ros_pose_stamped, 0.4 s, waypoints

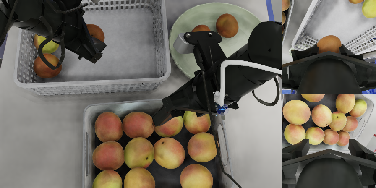R 283 -53 128, -1 50 -87, -39 80 46, 79. L 436 111 137, 35 -38 -85, 76 64 3, 41. Camera 3 1 726, 47 2 -88, 1 -100 -2
right_pose: {position: {x: 0.2832, y: -0.0530, z: 0.1284}, orientation: {x: -0.195, y: 0.946, z: 0.254, w: 0.046}}
right_gripper: {position: 0.0791}
left_pose: {position: {x: 0.4357, y: 0.1106, z: 0.1368}, orientation: {x: 0.409, y: 0.871, z: -0.102, w: 0.251}}
left_gripper: {position: 0.0412}

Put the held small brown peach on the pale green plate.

right_pose: {position: {x: 0.3090, y: -0.0428, z: 0.1619}, orientation: {x: -0.026, y: 0.915, z: 0.399, w: 0.054}}
right_gripper: {position: 0.0797}
left_pose: {position: {x: 0.3728, y: 0.0380, z: 0.1487}, orientation: {x: 0.426, y: 0.815, z: -0.241, w: 0.309}}
left_gripper: {position: 0.0370}
